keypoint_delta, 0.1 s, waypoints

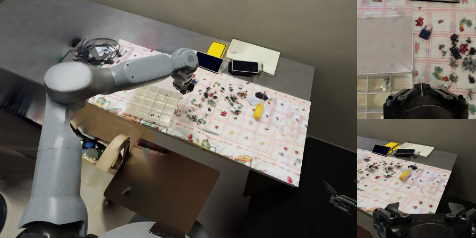R 508 645 109, -3 58 82, 100 1 3, 101. L 24 788 539, 2 97 24, 94 6 -34, 4. Camera 879, 0 89 45, 100 0 0

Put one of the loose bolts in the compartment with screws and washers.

L444501517488498508496498504
